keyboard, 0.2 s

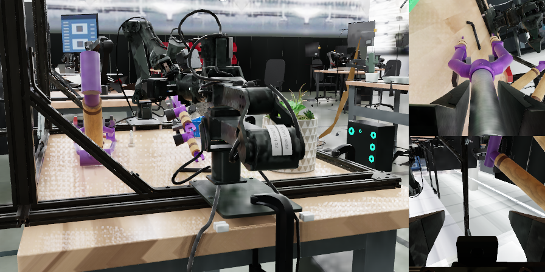R -100 58 998, -73 -2 68, -68 1 -73, 80. L -87 107 1363, 17 39 -91, -35 -83 -42, 25. Camera 269, 0 17 98, 100 0 0

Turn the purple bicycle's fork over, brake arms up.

L> k3 q8 j19 x25
